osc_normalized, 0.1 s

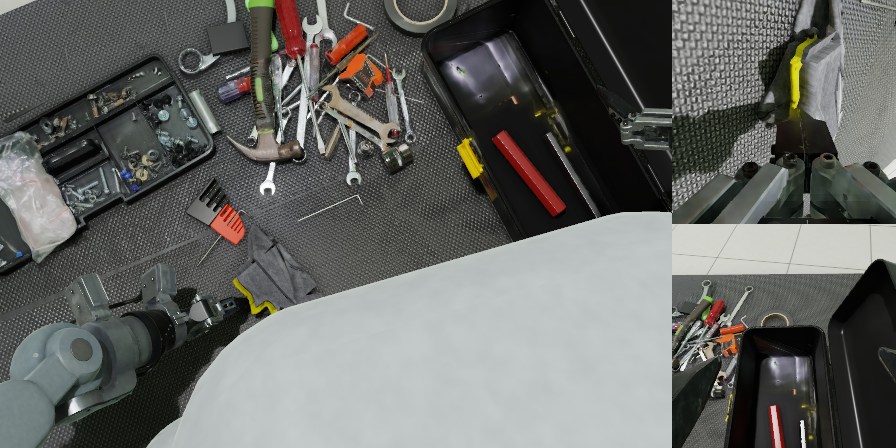R 293 -342 375, 77 19 -60, 23 -97 0, 101. L 200 135 39, 12 -66 -74, 17 -72 67, 0. Camera 98 32 1186, 15 -4 -99, -27 -96 0

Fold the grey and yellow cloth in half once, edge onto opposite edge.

[0.000, 0.000, 0.000, 0.000, 0.000, 0.000, -1.00, -0.001, 0.001, -0.010, 0.000, 0.000, 0.000, 1.00]
